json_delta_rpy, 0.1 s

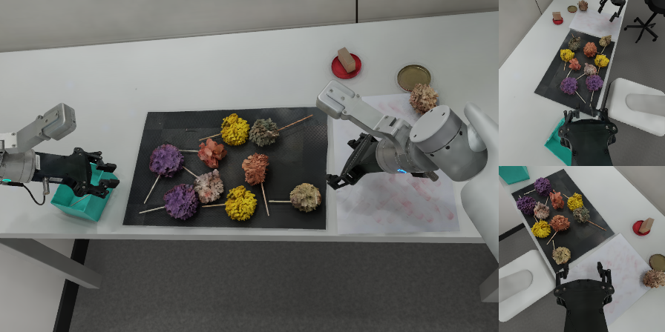R 535 -185 97, 31 53 -79, 87 -50 1, 70. L 488 236 132, 24 -59 -77, -91 -41 2, 28. Camera 155 -205 853, 43 22 -88, 10 -98 -19

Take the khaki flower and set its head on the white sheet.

{"right": {"position": {"x": -14.4, "y": 14.3, "z": -2.1}, "rotation": {"roll": -0.3, "pitch": 0.2, "yaw": 5.3}, "grip": 1.00}, "left": {"position": {"x": -0.5, "y": -11.5, "z": 2.0}, "rotation": {"roll": -2.6, "pitch": -1.7, "yaw": -1.4}, "grip": 0.40}}
